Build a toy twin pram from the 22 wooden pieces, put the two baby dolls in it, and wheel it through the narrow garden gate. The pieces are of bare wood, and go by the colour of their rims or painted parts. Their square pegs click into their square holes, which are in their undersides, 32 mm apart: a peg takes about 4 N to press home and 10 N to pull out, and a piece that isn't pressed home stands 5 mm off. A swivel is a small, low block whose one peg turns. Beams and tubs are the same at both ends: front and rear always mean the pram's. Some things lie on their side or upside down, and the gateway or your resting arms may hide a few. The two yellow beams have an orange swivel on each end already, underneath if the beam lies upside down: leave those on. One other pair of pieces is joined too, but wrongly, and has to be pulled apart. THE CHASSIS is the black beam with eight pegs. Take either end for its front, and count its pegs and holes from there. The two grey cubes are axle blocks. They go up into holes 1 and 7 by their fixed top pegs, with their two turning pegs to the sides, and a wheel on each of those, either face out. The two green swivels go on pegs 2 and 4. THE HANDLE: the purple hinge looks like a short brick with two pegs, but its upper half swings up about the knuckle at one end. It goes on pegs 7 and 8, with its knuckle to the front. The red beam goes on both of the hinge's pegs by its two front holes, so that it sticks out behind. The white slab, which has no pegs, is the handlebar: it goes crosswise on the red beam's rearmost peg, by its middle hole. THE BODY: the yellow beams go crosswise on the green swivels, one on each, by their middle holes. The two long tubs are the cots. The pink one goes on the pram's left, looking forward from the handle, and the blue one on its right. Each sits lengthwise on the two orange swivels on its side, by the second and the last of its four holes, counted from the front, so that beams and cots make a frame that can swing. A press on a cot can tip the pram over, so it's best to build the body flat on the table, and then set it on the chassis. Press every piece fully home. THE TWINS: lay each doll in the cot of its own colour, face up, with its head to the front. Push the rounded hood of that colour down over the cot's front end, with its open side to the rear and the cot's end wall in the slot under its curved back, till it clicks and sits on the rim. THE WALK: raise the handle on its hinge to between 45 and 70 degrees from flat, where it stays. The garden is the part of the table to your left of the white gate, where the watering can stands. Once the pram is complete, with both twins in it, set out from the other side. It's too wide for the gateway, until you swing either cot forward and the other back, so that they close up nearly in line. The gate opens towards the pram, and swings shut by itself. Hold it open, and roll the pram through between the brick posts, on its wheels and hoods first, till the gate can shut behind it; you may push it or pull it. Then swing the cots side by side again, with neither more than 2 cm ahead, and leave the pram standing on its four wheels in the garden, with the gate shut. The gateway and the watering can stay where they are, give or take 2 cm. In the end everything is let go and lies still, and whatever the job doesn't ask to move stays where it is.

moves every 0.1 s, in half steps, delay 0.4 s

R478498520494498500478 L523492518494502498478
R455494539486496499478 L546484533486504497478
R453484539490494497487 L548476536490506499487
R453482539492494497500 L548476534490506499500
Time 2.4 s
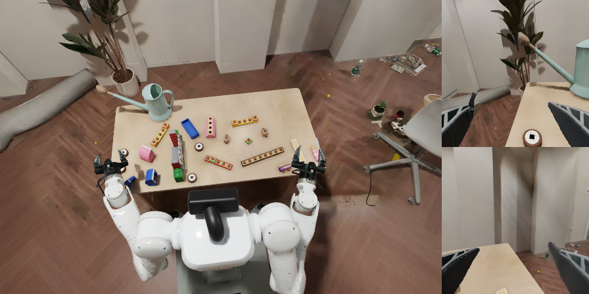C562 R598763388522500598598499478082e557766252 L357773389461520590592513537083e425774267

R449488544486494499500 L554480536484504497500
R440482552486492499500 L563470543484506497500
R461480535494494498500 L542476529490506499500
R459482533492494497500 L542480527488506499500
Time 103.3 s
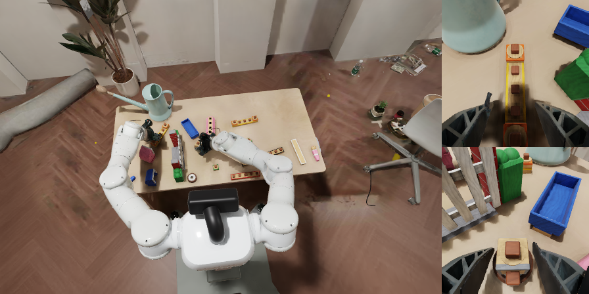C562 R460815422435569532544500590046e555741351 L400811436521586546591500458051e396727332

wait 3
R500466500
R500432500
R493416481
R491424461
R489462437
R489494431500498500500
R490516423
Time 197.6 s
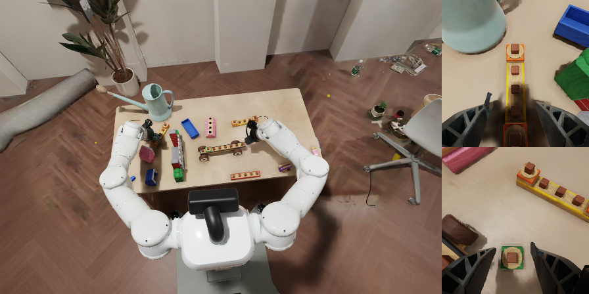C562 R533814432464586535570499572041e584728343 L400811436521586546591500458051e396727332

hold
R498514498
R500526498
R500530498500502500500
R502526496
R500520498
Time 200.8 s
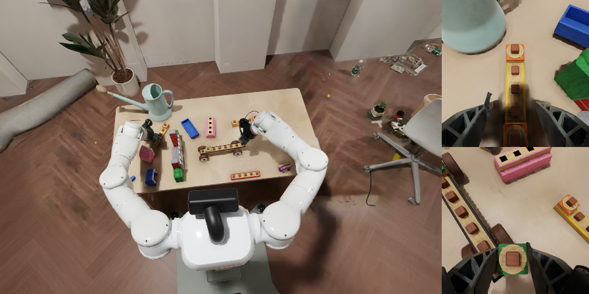C562 R519801425458589516537501593031e580720348 L400811436521586546591500458051e396727332

R437482481502464504490
R439482482502464506490
R439482480501462508490
R445494484502474506490
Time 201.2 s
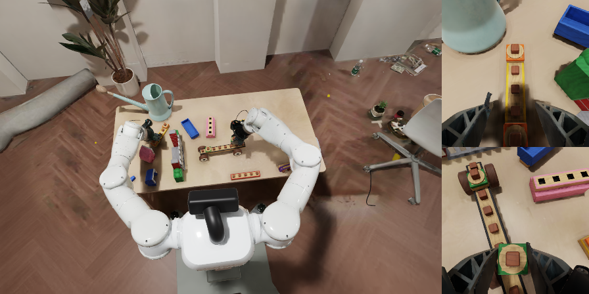C562 R507798420454589503510502600031e574719352 L400811436521586546591500458051e396727332

R451504486502486504490
R461510487502492502490
R476508492
R488512497e492518499
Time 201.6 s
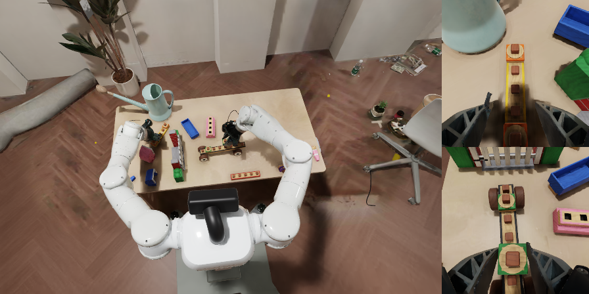C562 R496796415450587492486501599031e568718355 L400811436521586546591500458051e396727332

R494516500e492520499
R494518500
R496514502
R496512502
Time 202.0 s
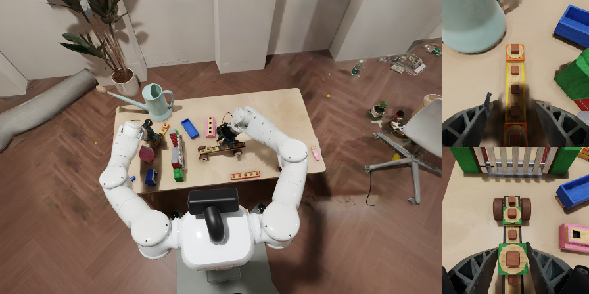C562 R491798414451587492482499598031e565720356 L400811436521586546591500458051e396727332

R496512502
R498514502
R498510502
R498504502
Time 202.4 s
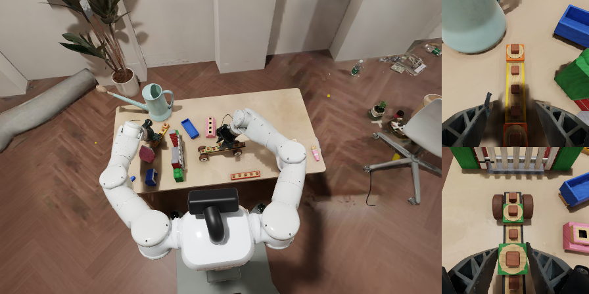C562 R491801413450586491483500598031e564722356 L400811436521586546591500458051e396727332

R498498504
R498498504
R498498504
hold
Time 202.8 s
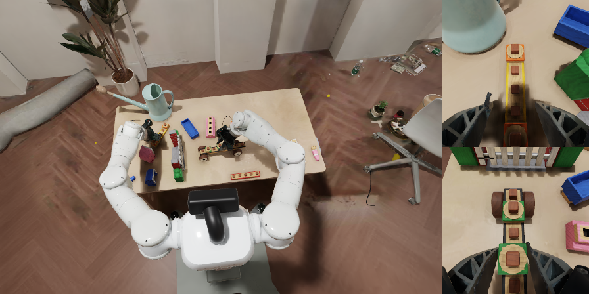C562 R491804413450586491483500598031e563723355 L400811436521586546591500458051e396727332

hold
hold
hold
R500502498
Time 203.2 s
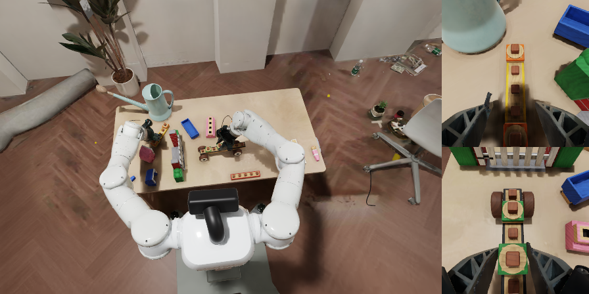C562 R491804413450586491483500598031e563723356 L400811436521586546591500458051e396727332

R500506496
R500506496
R502506498
R502506498
R502506498
R500506498
R500504500
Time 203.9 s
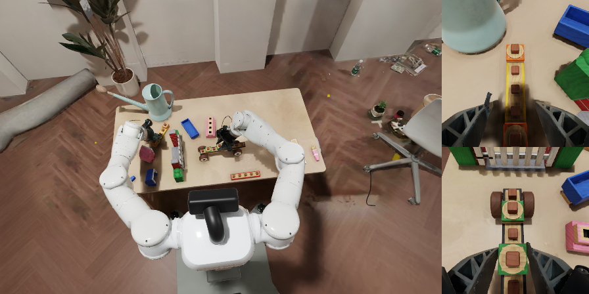C562 R491804413450586491482500598031e563724355 L400811436521586546591500458051e396727332

R502504500
R502506498
R502508498
R500506498
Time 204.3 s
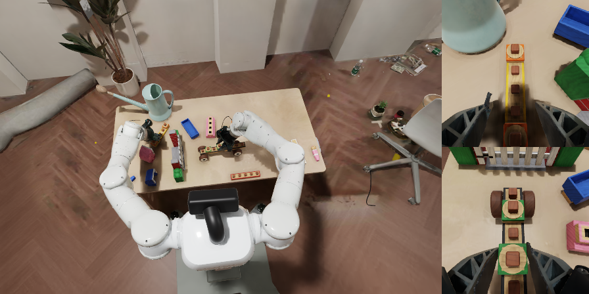C562 R491805413450586492483500598031e563724355 L400811436521586546591500458051e396727332

R500508498
R500508498
R500506498
hold
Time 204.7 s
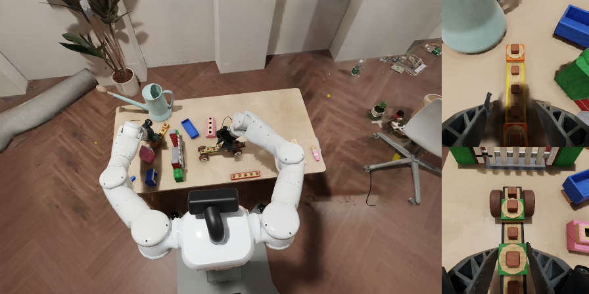C562 R491806413450586492483499598031e563724355 L400811436521586546591500458051e396727332

hold
hold
R500504498
R502504498500498502490
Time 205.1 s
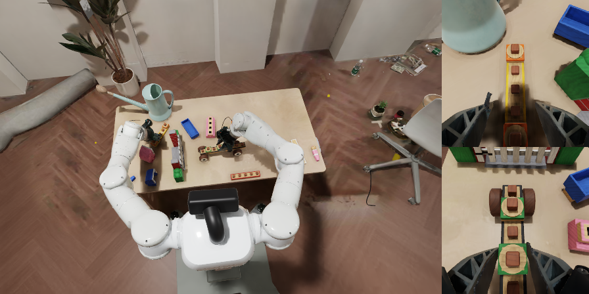C562 R491807413450586492483500598031e563725355 L400811436521586546591500458051e396727332

R502506498
R502508498
R502510498
R502510498
R502510498
R502510496
R502510496
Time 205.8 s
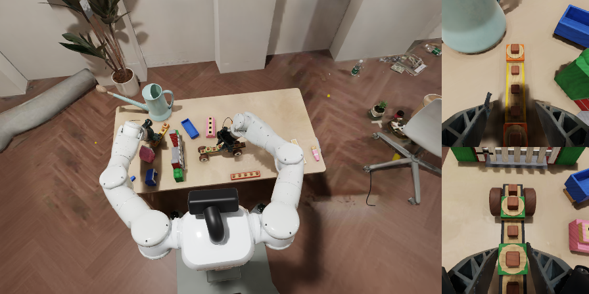C562 R491808413449586491482499598031e563725355 L400811436521586546591500458051e396727332

R504512494
R500500500
hold
hold
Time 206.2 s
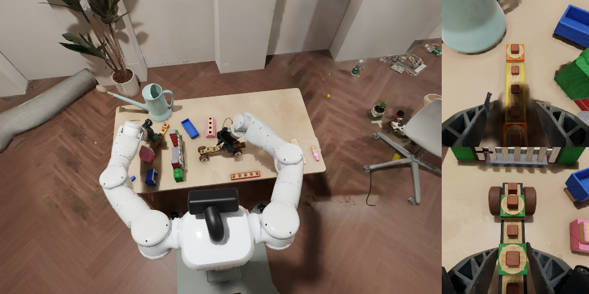C562 R491808413449586491482499598031e562726355 L400811436521586546591500458051e396727332

hold
hold
R502502500500500500516
R502502500500500500516
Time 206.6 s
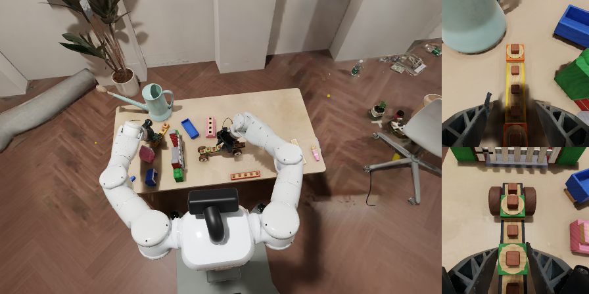C562 R490808413449586491482499598031e562726355 L400811436521586546591500458051e396727332

R500502500500500500514
hold
hold
hold
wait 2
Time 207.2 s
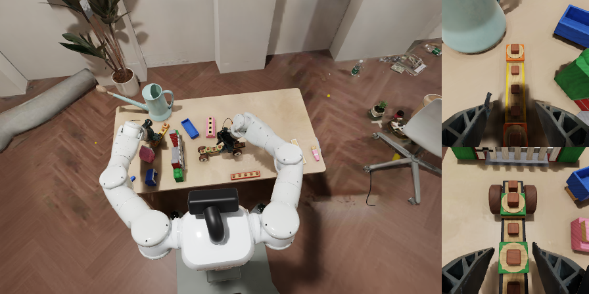C562 R491809413449586491482500598045e562726355 L400811436521586546591500458051e396727332

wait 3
L500506500
L500512498
L500514498
L500514498
L500516500
L502514498
L502514498
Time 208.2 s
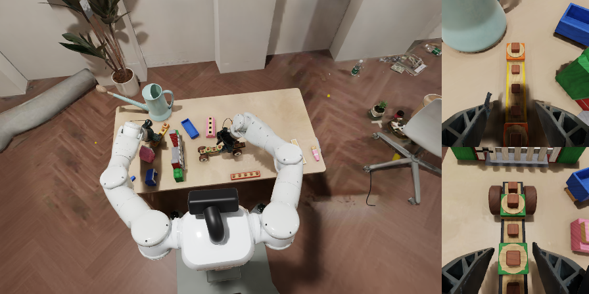C562 R491809413449586491482499598045e562726355 L399812435521586546591500458051e396728333

L500516498
L500514498
L500514498
L500516500
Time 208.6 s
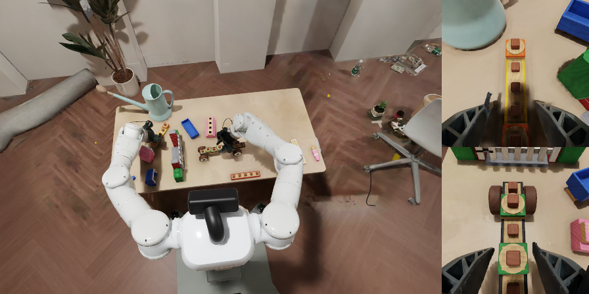C562 R491809413449586491482499598045e562726355 L399814436522586546591500458051e398729333

L500514498
L500514498
L500516498
L500516498
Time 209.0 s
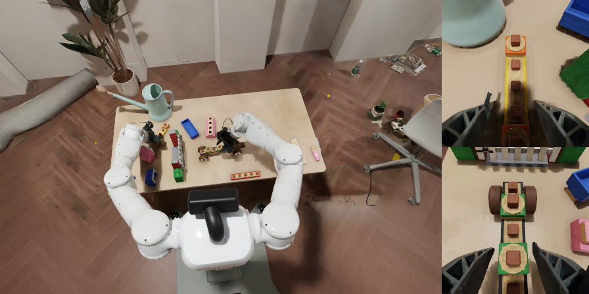C562 R491809413449586491482499598045e562726355 L399817436522586546591500458051e399730334

L500514498
L500514498
L500514498498500502500
L500512498
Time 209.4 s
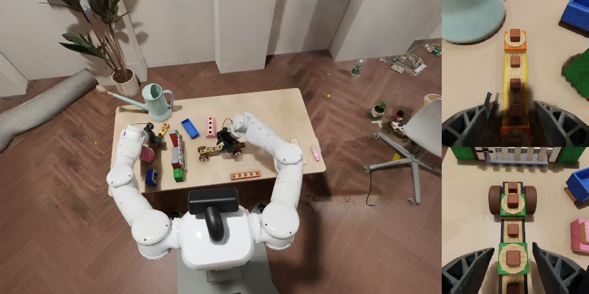C562 R491809413449586491482499598045e562726355 L399820435522586546591500458051e401731335

L502508500
L500508498
L500508498
L500510498
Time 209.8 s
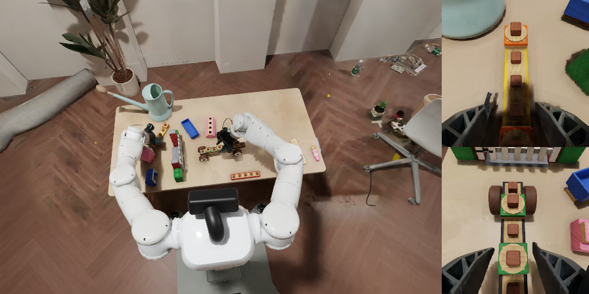C562 R491809413449586491482499598045e562726355 L399822435521587546591500458051e402732336

L502510498
L502510498
L500508500
L500508498
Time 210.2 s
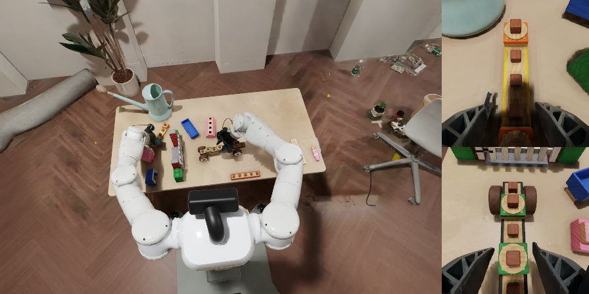C562 R491809413449586491482499598045e562726355 L399823435521587545591500458051e403733336

L500500500
hold
hold
hold
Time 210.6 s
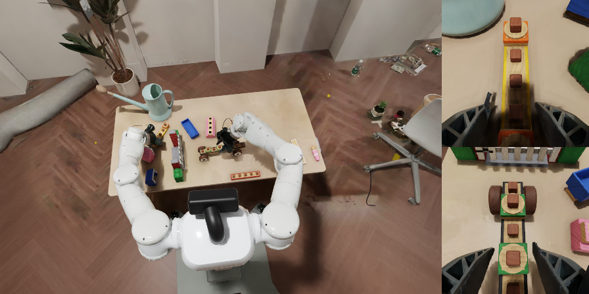C562 R491809413449586491482499598045e562726355 L399823436521586546591500458051e405734337

hold
L502500498
L502498496
L500498498502500500460
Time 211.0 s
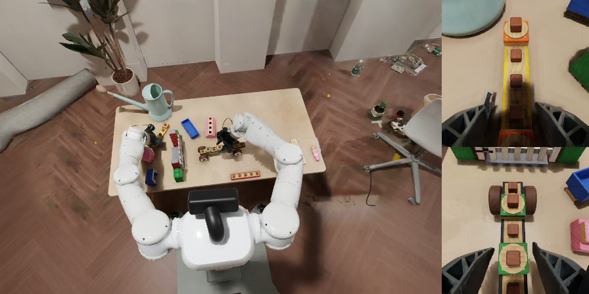C562 R491809413449586491482499598045e562726355 L399823436521587545591500458051e405734337

L498498500502500498460
L500498500500500498462
L498498500500500500470
L500498500500500500470
L500500500500500500470
